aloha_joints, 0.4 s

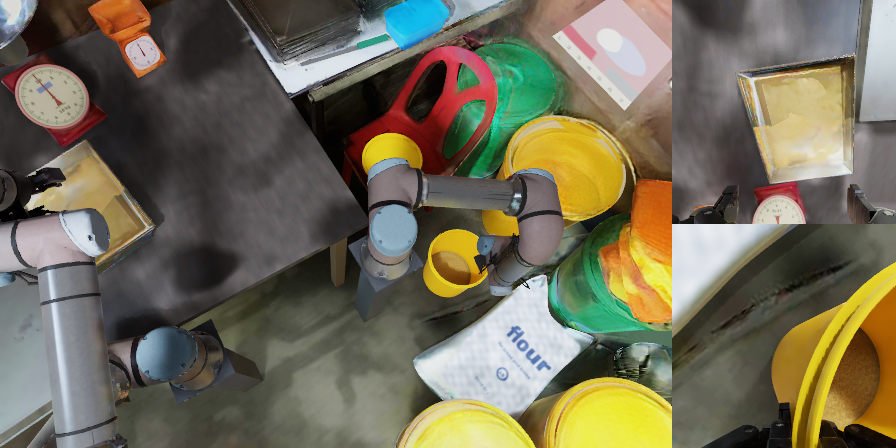R joints -30 9 79 -167 -89 -79, -115 -791 229, 11 14 -98, 63 76 18, 12. L joints 73 -126 113 -104 -82 -16, 378 364 1209, 48 1 -88, -2 100 -1, 87. Camera -278 24 2023, 33 -19 -93, -49 -87 0
[1.275, -2.192, 1.964, -1.808, -1.425, -0.274, 0.99, -0.516, 0.149, 1.386, -2.921, -1.550, -1.383, 0.14]

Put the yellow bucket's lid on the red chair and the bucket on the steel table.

[1.275, -2.192, 1.964, -1.808, -1.425, -0.274, 0.99, -0.516, -0.002, 1.541, -2.930, -1.550, -1.383, 0.00]
